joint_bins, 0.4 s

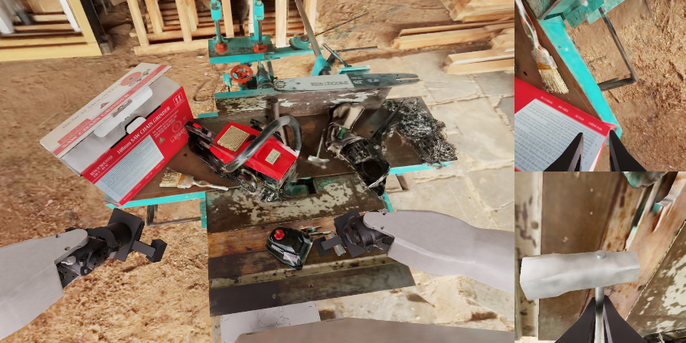R joints -17 -60 65 123 47 -50 71, 316 -222 64, 15 -13 -98, 97 23 12, 6. L joints 39 85 -82 -127 -29 24 35, 391 329 154, 46 -8 -88, -76 48 -44, 21. Torso joints -38. Base. Head -8 61. Camera 168 54 788, 47 -6 -88, -13 -99 0

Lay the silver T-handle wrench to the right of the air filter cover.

168 148 88 129 165 124 146 0 128 128 128 128 128 128 127 63 128 128 128 128 128 128
